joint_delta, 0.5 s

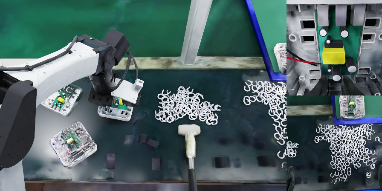R joints -12 77 99 -84 -5 -11, 275 -356 308, 47 -1 -88, -1 -100 1, 98. L joints -28 119 84 -55 0 73, 338 134 16, 0 1 -100, -98 18 0, 18. Camera 21 13 712, 43 2 -90, 1 -100 -2

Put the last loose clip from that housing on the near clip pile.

L465482605407509416486
